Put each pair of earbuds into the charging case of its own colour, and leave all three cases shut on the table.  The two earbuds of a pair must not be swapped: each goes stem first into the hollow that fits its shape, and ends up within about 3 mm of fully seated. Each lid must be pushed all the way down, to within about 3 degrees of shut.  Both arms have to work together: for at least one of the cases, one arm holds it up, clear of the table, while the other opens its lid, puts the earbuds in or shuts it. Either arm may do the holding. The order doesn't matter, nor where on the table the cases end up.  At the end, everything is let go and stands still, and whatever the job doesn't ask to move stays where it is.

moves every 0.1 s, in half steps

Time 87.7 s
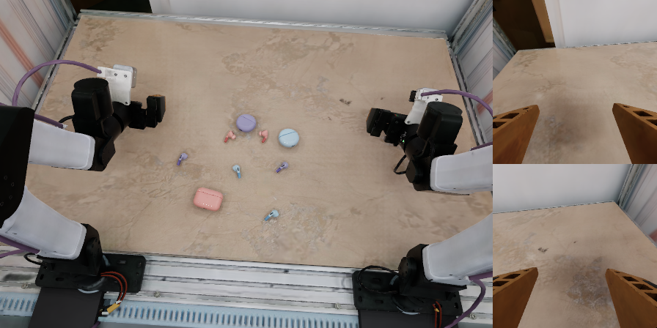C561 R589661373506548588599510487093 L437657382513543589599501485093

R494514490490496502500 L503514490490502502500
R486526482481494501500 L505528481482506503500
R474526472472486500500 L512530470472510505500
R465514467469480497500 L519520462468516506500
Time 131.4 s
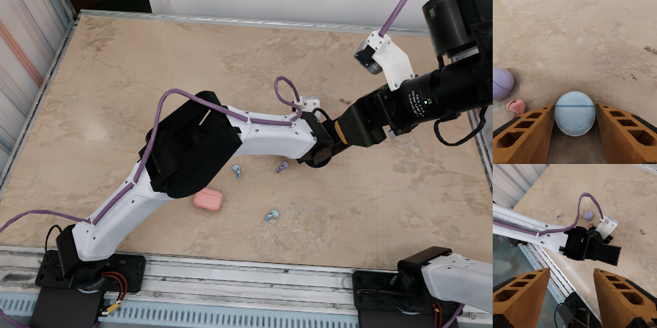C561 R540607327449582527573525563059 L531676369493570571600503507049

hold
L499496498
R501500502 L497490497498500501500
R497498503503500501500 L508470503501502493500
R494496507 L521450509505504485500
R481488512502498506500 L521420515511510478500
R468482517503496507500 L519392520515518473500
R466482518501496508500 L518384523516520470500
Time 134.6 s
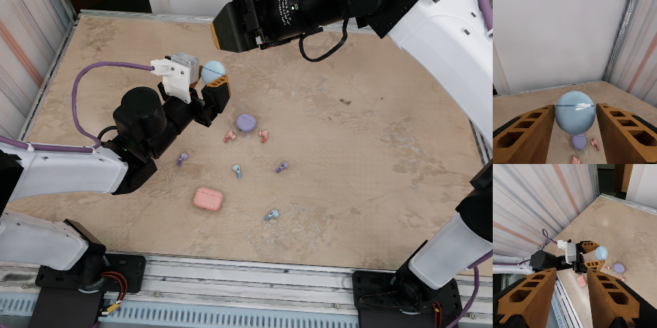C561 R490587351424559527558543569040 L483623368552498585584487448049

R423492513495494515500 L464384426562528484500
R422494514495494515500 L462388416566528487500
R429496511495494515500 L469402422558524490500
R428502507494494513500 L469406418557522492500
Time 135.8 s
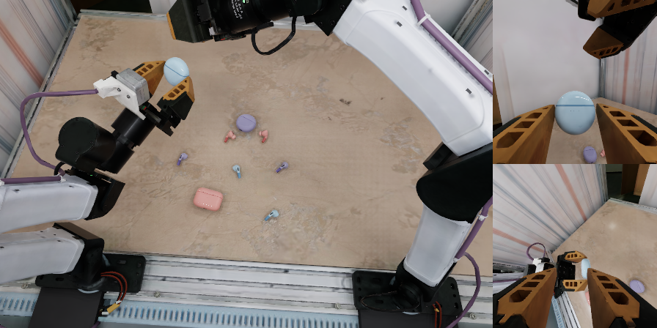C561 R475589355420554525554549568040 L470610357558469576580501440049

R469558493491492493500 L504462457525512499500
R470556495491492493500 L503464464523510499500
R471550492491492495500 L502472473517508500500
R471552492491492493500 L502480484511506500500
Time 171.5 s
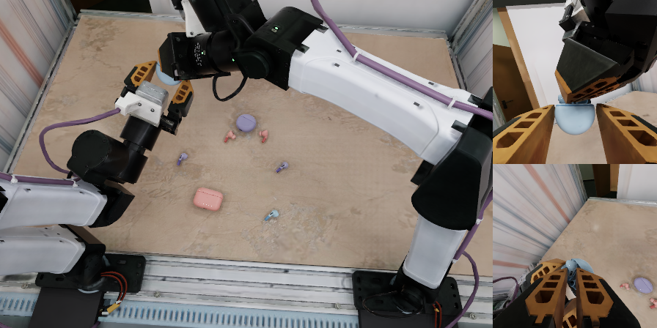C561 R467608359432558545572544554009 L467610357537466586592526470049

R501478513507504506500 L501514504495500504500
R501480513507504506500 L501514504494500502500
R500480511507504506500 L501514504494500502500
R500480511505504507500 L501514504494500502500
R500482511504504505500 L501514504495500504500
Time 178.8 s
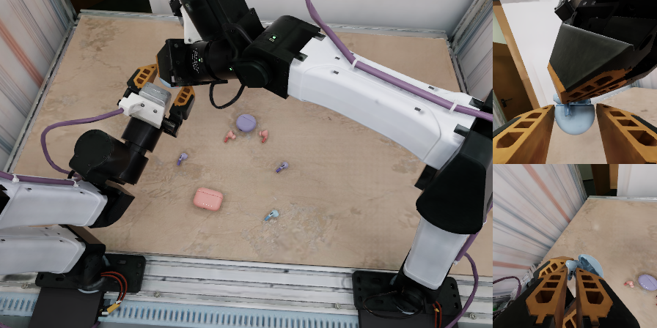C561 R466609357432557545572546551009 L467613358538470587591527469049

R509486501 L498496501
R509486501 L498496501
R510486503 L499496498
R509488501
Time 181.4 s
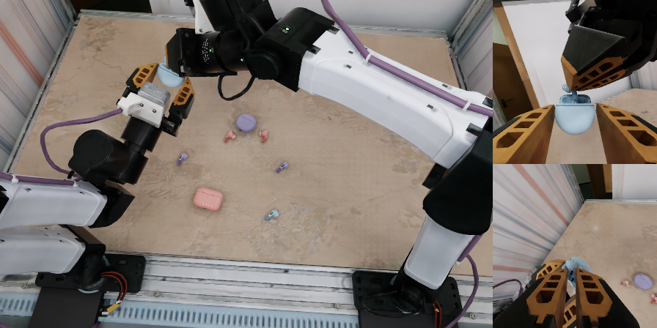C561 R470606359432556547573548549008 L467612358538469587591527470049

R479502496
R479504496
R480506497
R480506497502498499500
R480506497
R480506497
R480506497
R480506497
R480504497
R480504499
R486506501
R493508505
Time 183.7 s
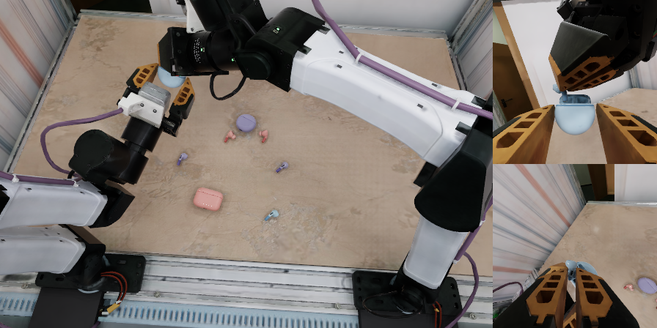C561 R467606360431554548572548550008 L467612358538469587591527470049

R512490502520502507500
R516486502530506510500
R521476498532506511500 L499494498
R520466496535506512506 L499492498
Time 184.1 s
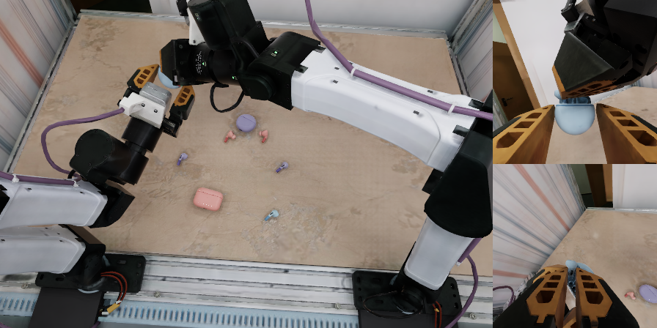C561 R467609360430548553572546552008 L467613358538470588591527470049

R520460501538508513500 L499492498
R520456503538508513500 L499492498
R520454503536508514500 L499492498
R520456503535508512500 L499492498
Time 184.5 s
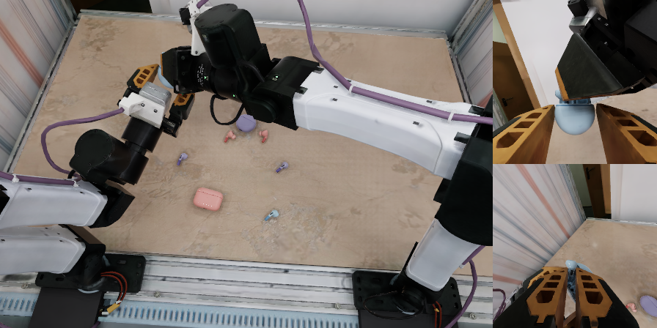C561 R467609361429537560571542557008 L467613358538470588592527470049

R522456502533508513500 L501492497
R522456502530508512500 L501494497
R522460500523508510500 L501494497
R522464500517506506500 L501494497
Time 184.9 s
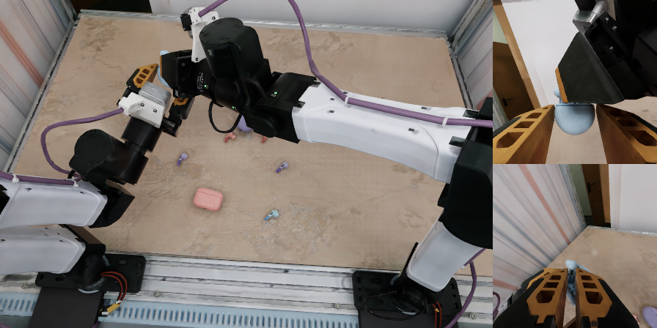C561 R466608361429529564570539560008 L467613358537470588592527470049

R522468500515506505500 L501494497
R522474500512506502500
R523474499510506503500
R523476499509504501500
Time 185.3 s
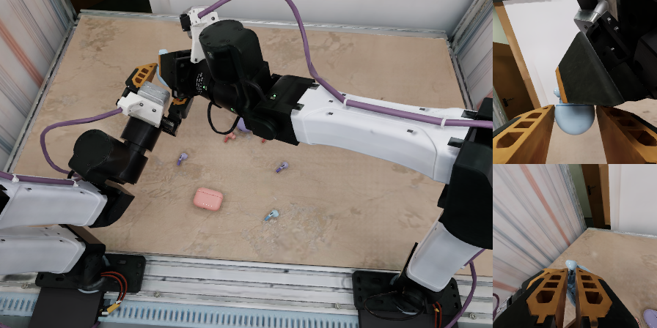C561 R466608361429527565570539560008 L467612358537469588592527471049

R523476499509504501500
R523476499509504501500
R523478499509504501500
R523478499507504501500
R522478500507504501500
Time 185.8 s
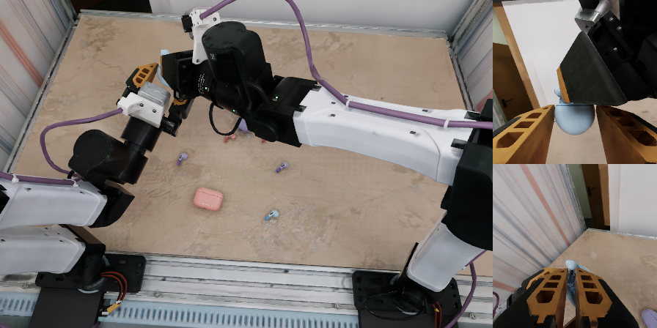C561 R467607360429526566570538560008 L467612358538468587591527470049

R515480500505504502500
R508484499 L499504503
R502492499 L500508504
L500510504
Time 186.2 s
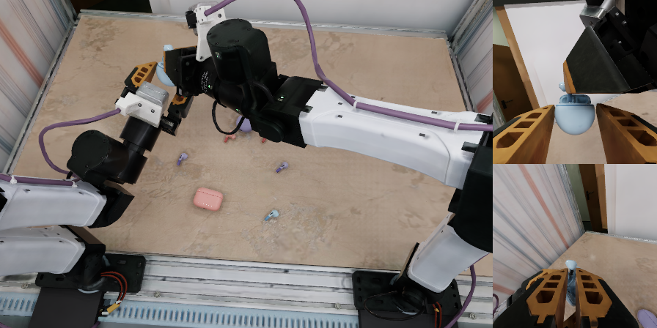C561 R468605360430524568571537560008 L467611357538467586592526470049

L500510504
L500510504
L500510504
L500510504
R499498496497498503500 L500510504
R499498496495500504500 L500510504
R498496494494500507500 L500508504
R496496495494500507500 L501508504
R497496497492500507500 L501508504
R497496499492500507500 L501508504
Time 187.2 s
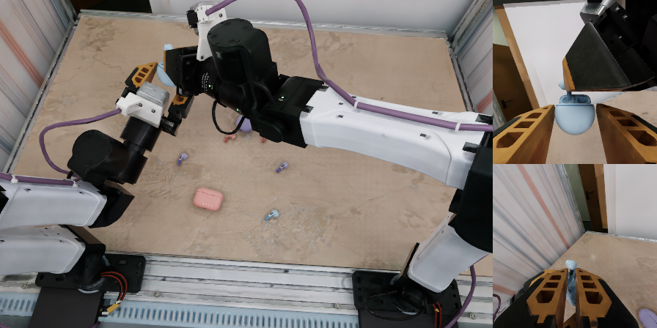C561 R469605360430524568571538559008 L467611357538468587591527470049

R497496499494500507500 L501506502
R497496497494500507500
R497496497496500506500
R497496499495500504500
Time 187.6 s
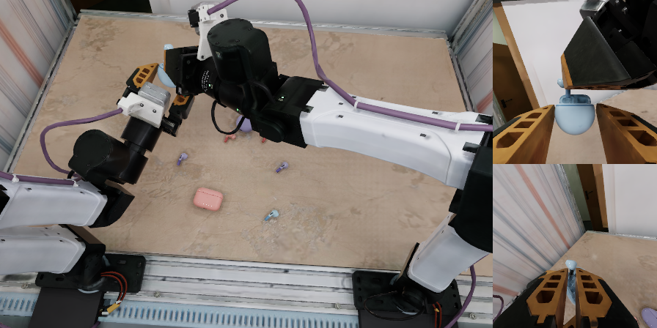C561 R469605360430524568570541558008 L467612358538469587591527469049

hold
hold
hold
hold
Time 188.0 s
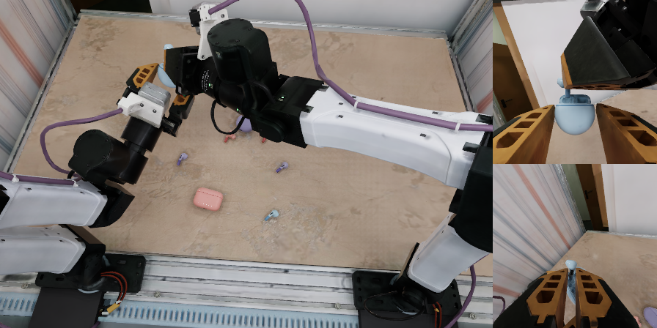C561 R469605360430524568570542557008 L467612358538469587591527469049

hold
hold
hold
hold
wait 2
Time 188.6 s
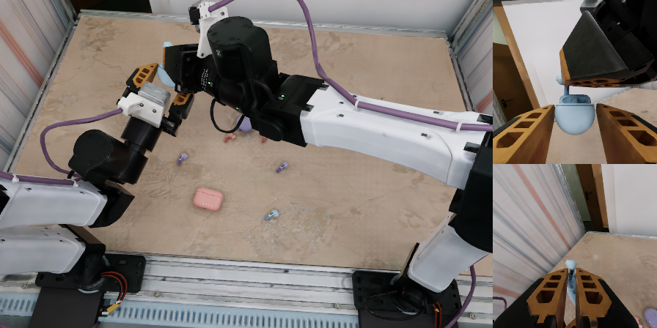C561 R468604360430523568570543557008 L467612358538469587591527470049

R502506499
R500504500
hold
hold
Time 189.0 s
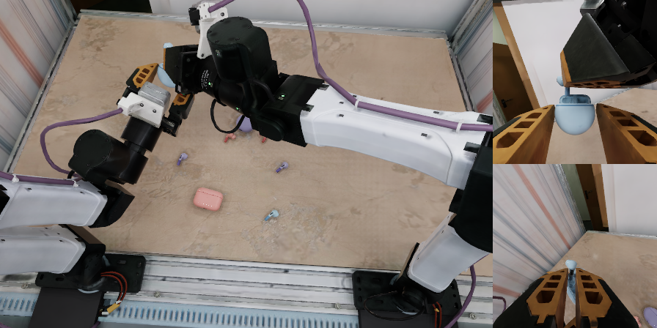C561 R469604360430524568570543557008 L467612358538469587591527470049

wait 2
R500502500
R502506499498500501500
R499506498
R499508498
R499510498
R499510496
R499512496
R499512496
R497512497
R496514495
R496514495
R496512495
R496512495
R497512497
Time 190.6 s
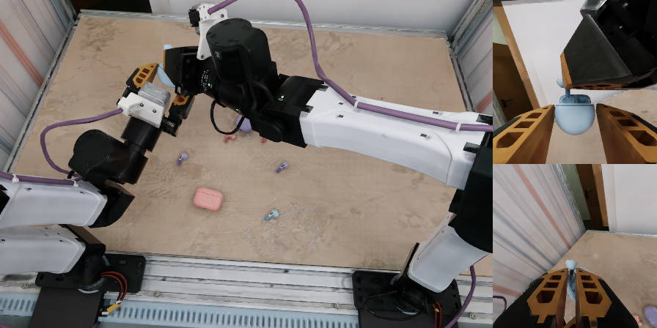C561 R468605360430525567570543557008 L467612358538469587591527470049

R497508499
R498504501
hold
hold
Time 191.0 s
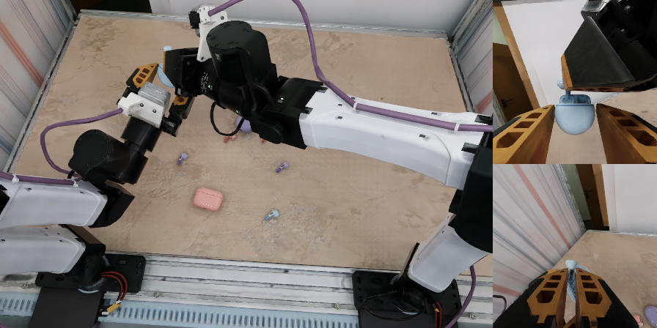C561 R468605360430524567570543557008 L467612358538469587591527470049

hold
R500504500
R500504500
R500508500
R501510502497500499500
R498510501
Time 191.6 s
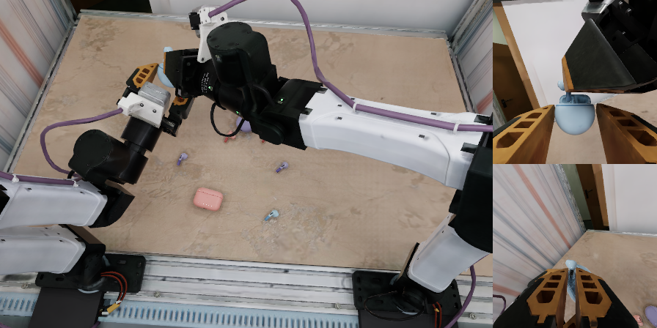C561 R468606360430524567570543557008 L467612358538469587591527470049

R498510501
R497510499499500496500
R496512500
R496512500
R496514500
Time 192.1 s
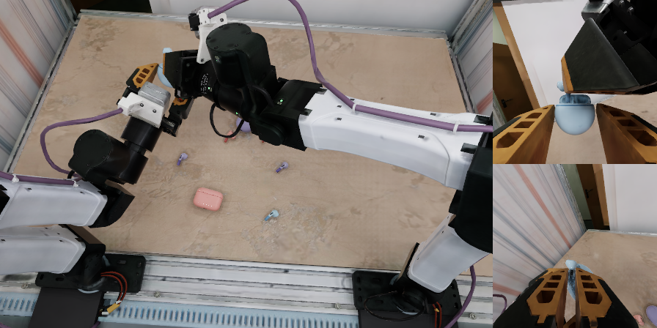C561 R468606359430524567570544557007 L467612358538469587591527470049

R496514501
R496514501
R496514501
R496514501
R496514501
R499514503
R499512503
R499510503
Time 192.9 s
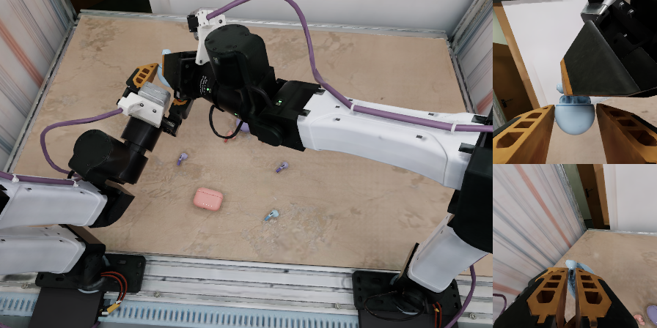C561 R468606359430525567570543557007 L467612358538469587591527470049

R499508503
R501508502
R501506502
hold
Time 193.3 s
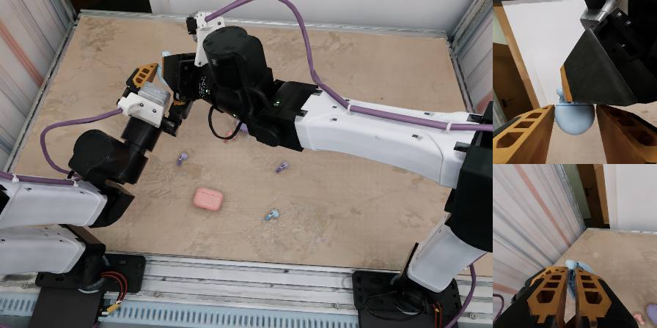C561 R467608359430526567570543557007 L467612358538469587591527470049

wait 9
R504496499498500501500
R504496499496500501500
R505494496
R505492496
R507492495
R507490495
R506492493
R508490493
R508490493
R508490493
R509490494
R508490493
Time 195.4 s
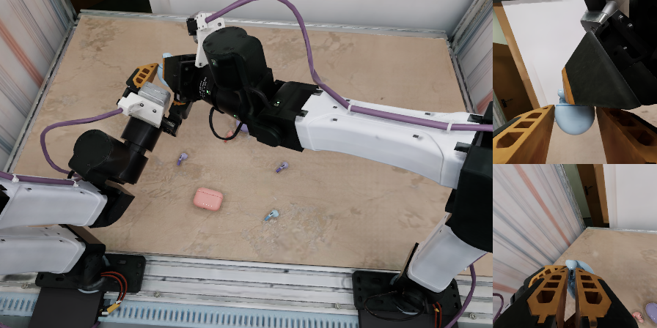C561 R468608359430527566570543556007 L467612358538469587591527470049

R507492495
R505492496
R502492499
R502494499
